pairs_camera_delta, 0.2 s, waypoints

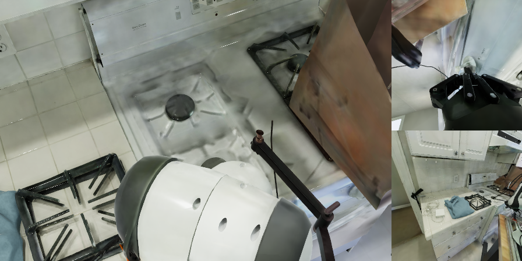R 130 273 1082, 21 15 97, -51 -83 23, 0. Camera 1013, 0 -55 -83

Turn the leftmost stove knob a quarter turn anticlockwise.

position x=-9 y=+9 z=-1 rotation rx=-0.5 ry=-0.6 rz=+1.6
